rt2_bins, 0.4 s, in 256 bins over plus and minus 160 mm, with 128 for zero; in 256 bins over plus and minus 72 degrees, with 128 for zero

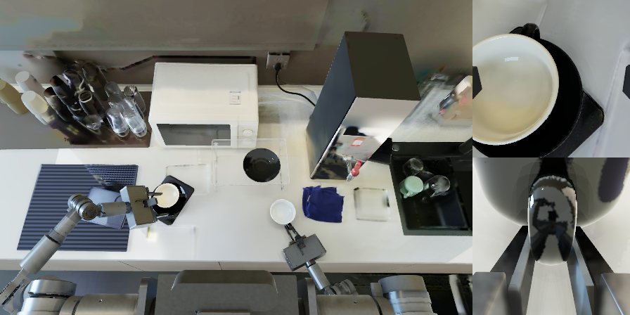R 327 -236 21, 89 42 -19, 43 -90 1, 15. L 394 277 129, 30 -60 -74, -93 -35 -10, 80. Camera 25 -20 1368, 42 0 -91, 1 -100 0

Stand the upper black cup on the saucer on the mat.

0 128 128 128 128 128 128 255 126 132 134 128 128 128 0
